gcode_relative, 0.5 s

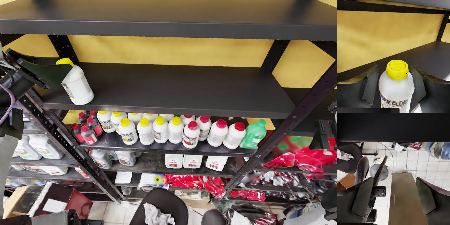R 275 -563 195, 46 1 -89, 1 -100 -1, 87. L 365 361 460, 75 -56 35, -60 -80 3, 66. Camera -49 9 703, 68 3 -74, 5 -100 0

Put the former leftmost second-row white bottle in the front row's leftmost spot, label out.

T2 G91 G1 X1.0 Y-1.4 Z-1.0 A0.3 B0.5 C-0.5 S66.6
